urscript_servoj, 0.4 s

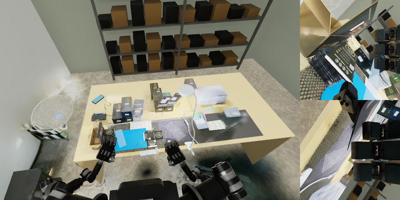R joints 100 -53 -138 -67 43 -67 -49, 417 -222 95, 73 -15 -67, -66 14 -74, 0, tips -110 -76 122, -89 -84 103, -55 -88 105, -34 -107 99. L joints -82 -37 -54 83 -44 66 -133, 489 283 120, 70 19 -68, 68 9 73, 66, tips -109 57 137, -123 131 136, -99 152 137, -75 170 129. Camera -127 -38 1317, 68 -4 -73, -10 -99 -3
servoj([1.7461, -0.9222, -2.4116, -1.1615, 0.7477, -1.1667, -0.8474]) # right
rq_move(255) # right
set_thumb([-0.110, -0.076, 0.122]) # right
set_index([-0.089, -0.084, 0.103]) # right
set_middle([-0.055, -0.088, 0.105]) # right
set_ring([-0.034, -0.107, 0.099]) # right
servoj([-1.4349, -0.6451, -0.9472, 1.4471, -0.7718, 1.1441, -2.3254]) # left
rq_move(108) # left
set_thumb([-0.109, 0.057, 0.137]) # left
set_index([-0.123, 0.131, 0.136]) # left
set_middle([-0.099, 0.152, 0.137]) # left
set_ring([-0.075, 0.170, 0.129]) # left

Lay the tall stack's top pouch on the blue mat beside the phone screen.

servoj([1.8958, -0.9848, -2.4220, -1.1821, 0.7632, -0.8791, -0.8136]) # right
set_thumb([-0.110, -0.075, 0.122]) # right
set_index([-0.090, -0.085, 0.104]) # right
set_ring([-0.034, -0.107, 0.098]) # right
servoj([-1.5230, -0.7221, -0.9477, 1.1651, -0.6499, 1.2475, -2.5059]) # left
rq_move(159) # left
set_thumb([-0.109, 0.063, 0.133]) # left
set_index([-0.109, 0.113, 0.132]) # left
set_middle([-0.085, 0.133, 0.133]) # left
set_ring([-0.062, 0.152, 0.126]) # left
